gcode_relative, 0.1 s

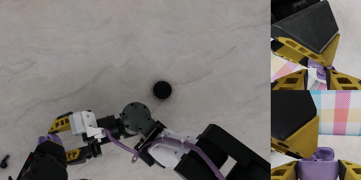R 275 155 117, -18 98 6, 98 18 -1, 49. L 255 163 142, 64 -5 -77, -62 56 -55, 23. Camera 180 -3 780, 28 -3 -96, -10 -100 0

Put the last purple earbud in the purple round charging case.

T1 G91 G1 X-0.5 Y-0.3 Z0.1 A0.0 B0.0 C0.0 S7.5
T2 G91 G1 X0.4 Y0.3 Z0.3 A0.0 B0.0 C0.0 S27.2
